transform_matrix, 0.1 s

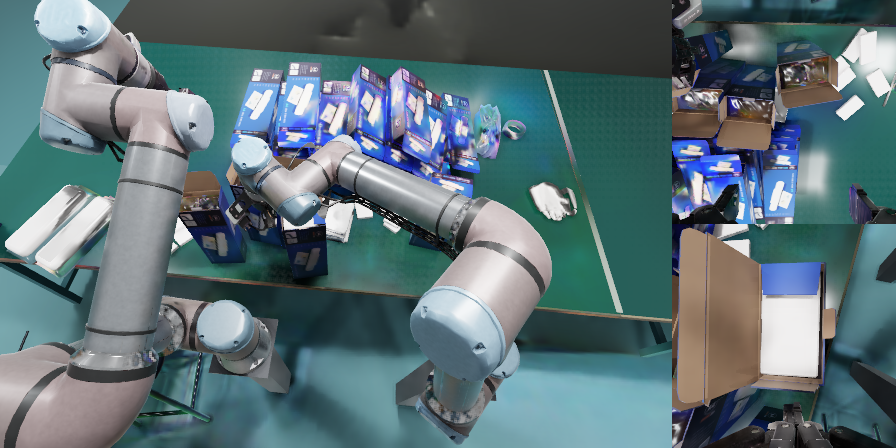R 303 252 405, 17 4 -99, -95 -25 -17, 0. L 370 435 688, 46 4 -89, -1 100 3, 87. Camera -194 46 1226, 51 3 -86, 9 -100 2
right matrix: 0.254 -0.953 0.166 0.303 -0.967 -0.250 0.042 0.252 0.001 -0.171 -0.985 0.405; gripper: 0.000
left matrix: -0.890 -0.010 0.457 0.370 0.007 0.999 0.036 0.435 -0.457 0.035 -0.889 0.688; gripper: 0.087

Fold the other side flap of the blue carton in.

right matrix: 0.248 -0.954 0.166 0.305 -0.969 -0.245 0.041 0.245 0.001 -0.171 -0.985 0.391
